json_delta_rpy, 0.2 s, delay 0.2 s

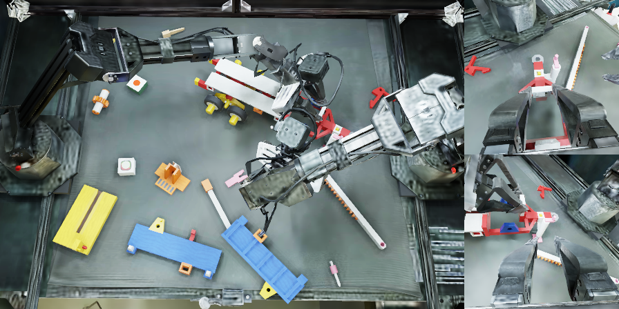R -19 -168 134, 62 -63 -47, -57 -77 27, 22. L 79 -192 111, -41 -72 -56, -88 47 4, 28. Camera -362 5 993, 35 0 -93, 1 -100 0

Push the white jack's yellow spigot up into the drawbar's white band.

{"left": {"position": {"x": 0.2, "y": 0.0, "z": -0.4}, "grip": 0.72}}
